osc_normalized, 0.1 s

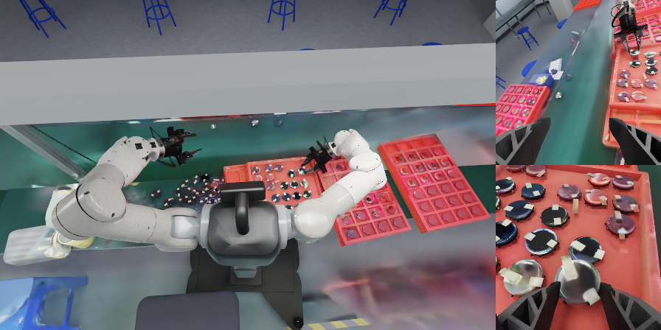R 363 -322 102, -21 67 -71, 95 30 0, 37. L 359 177 401, 44 -70 -56, -89 -29 -34, 57. Camera -195 0 1253, 46 -3 -89, -6 -100 0

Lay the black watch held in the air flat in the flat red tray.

[0.004, 0.005, 0.002, 0.000, 0.000, 0.000, 1.00, 0.000, 0.000, 0.000, 0.000, 0.000, 0.000, -0.40]
